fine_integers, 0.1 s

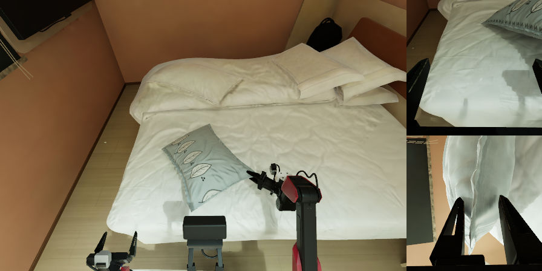R 445 -204 169, 58 81 -13, -3 -14 -99, 33. L 127 337 262, 100 3 -8, 3 -100 -7, 106. Camera -54 -6 1019, 67 4 -74, 2 -100 -3
44500,-20410,16926,-16553,4812,-5072,3344,12683,33698,26185,-22549,369,-20859,10556

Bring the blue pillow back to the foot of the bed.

43512,-20595,12700,-17100,5460,-4360,0,12683,33698,26185,-22549,370,-20858,10556
